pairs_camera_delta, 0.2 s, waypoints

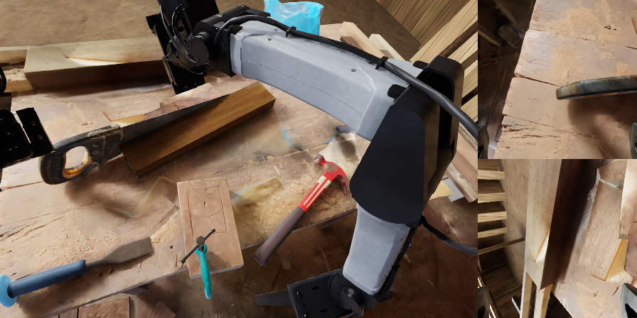R -143 -214 511, -49 -27 83, 26 86 44, 90. L -363 -14 374, -46 1 89, 82 -39 42, 98. Camera 567, 13 -50 -85

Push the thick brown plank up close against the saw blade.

R: position x=-19 y=-5 z=+8 rotation rx=-2.3 ry=+2.8 rz=+0.8 grip=+4 | L: position x=+0 y=+0 z=+0 grip=+1
